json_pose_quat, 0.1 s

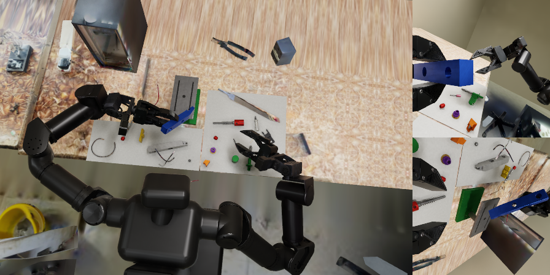R 358 -243 180, 51 76 -42, 79 -22 57, 52. L 380 31 225, -7 -96 -26, -45 26 -85, 32. Camera -20 -146 1445, 28 3 -96, 13 -99 0
{"right": {"position": [0.358, -0.243, 0.180], "rotation": [0.081, -0.568, -0.621, -0.534], "gripper": 0.052}, "left": {"position": [0.380, 0.031, 0.225], "rotation": [0.167, 0.164, -0.777, 0.584], "gripper": 0.032}}

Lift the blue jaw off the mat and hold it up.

{"right": {"position": [0.363, -0.229, 0.181], "rotation": [0.078, -0.551, -0.636, -0.534]}, "left": {"position": [0.379, 0.019, 0.222], "rotation": [0.179, 0.179, -0.763, 0.595], "gripper": 0.000}}
